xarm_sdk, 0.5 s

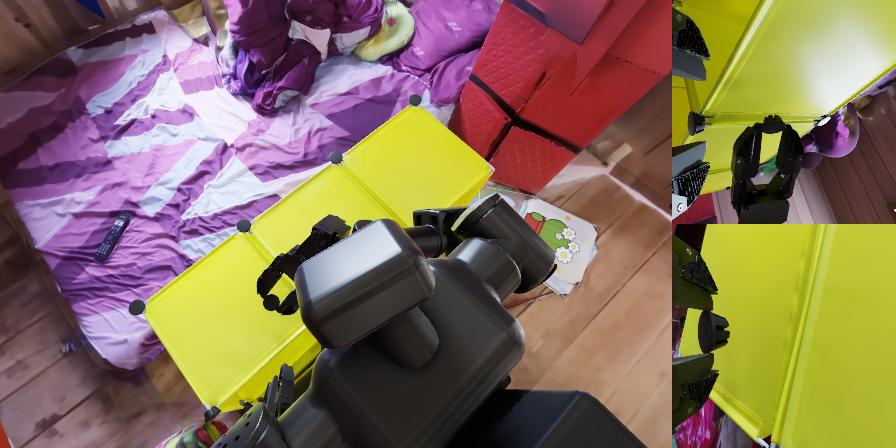R 266 92 48, 3 69 -72, -97 -14 -18, 40. L 129 175 61, 70 -61 -37, -1 -53 85, 55. Camera 27 103 963, 29 -26 -92, -67 -75 0
right.set_servo_cartesian([266.5, 91.6, 47.5, -166.0, 42.0, -72.4])
right.set_gripper_position(410)
left.set_servo_cartesian([129.2, 174.9, 61.1, 113.5, -22.3, 39.7])
left.set_gripper_position(569)

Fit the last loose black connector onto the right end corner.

right.set_servo_cartesian([296.9, -10.7, 79.8, -140.5, 13.9, -62.3])
right.set_gripper_position(259)
left.set_servo_cartesian([129.2, 174.9, 61.0, 113.6, -22.3, 39.6])
left.set_gripper_position(576)
